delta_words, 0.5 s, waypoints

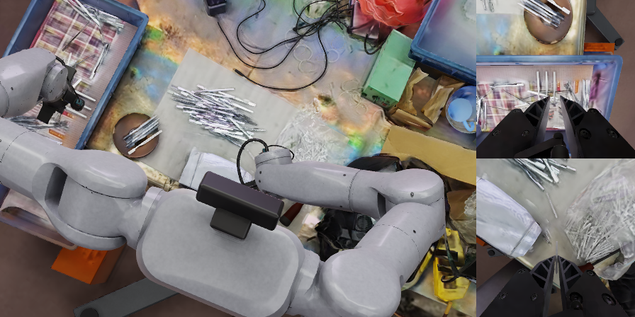R 74 1565 175, -1 100 0, 97 1 23, 3. L -425 1514 378, -4 100 2, -44 0 -90, 16. Camera 1641, 0 99 16, 100 0 0

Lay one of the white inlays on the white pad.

R left 134 down 14 away 31 ccw 30 tipleft 1 close 3 L right 0 tipaway 0 close 1
